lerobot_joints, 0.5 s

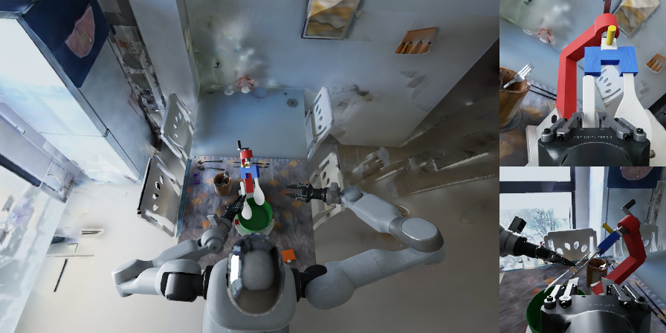R joints 69 30 -141 104 87 28 -44, 435 -162 304, 24 91 -34, 97 -26 0, 38. L joints 67 -37 18 -131 -73 -11 -37, 440 48 208, 87 -41 -28, -19 -79 59, 22. Camera -87 26 1425, 50 -1 -87, 3 -100 2
{"right_j1.pos": 69.4, "right_j2.pos": 30.4, "right_j3.pos": -140.6, "right_j4.pos": 103.8, "right_j5.pos": 87.0, "right_j6.pos": 27.6, "right_j7.pos": -43.5, "right_grip.pos": 37, "left_j1.pos": 67.3, "left_j2.pos": -37.5, "left_j3.pos": 17.6, "left_j4.pos": -131.1, "left_j5.pos": -72.7, "left_j6.pos": -11.4, "left_j7.pos": -36.6, "left_grip.pos": 22}

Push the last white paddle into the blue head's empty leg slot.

{"right_j1.pos": 69.4, "right_j2.pos": 30.4, "right_j3.pos": -140.6, "right_j4.pos": 103.8, "right_j5.pos": 87.0, "right_j6.pos": 27.6, "right_j7.pos": -43.5, "right_grip.pos": 38, "left_j1.pos": 67.2, "left_j2.pos": -42.0, "left_j3.pos": 18.0, "left_j4.pos": -127.9, "left_j5.pos": -70.3, "left_j6.pos": -10.5, "left_j7.pos": -35.4, "left_grip.pos": 0}
